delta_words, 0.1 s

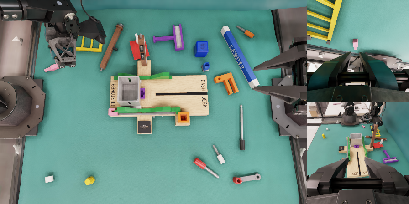R 227 426 146, -93 37 8, 8 -1 100, 33. L -308 611 282, -46 87 -19, 39 0 -92, 18. Camera 673, 0 98 22, 100 0 0

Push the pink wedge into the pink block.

R up 1 tipaway 0 open 1 L left 2 near 1 tipaway 0 open 1
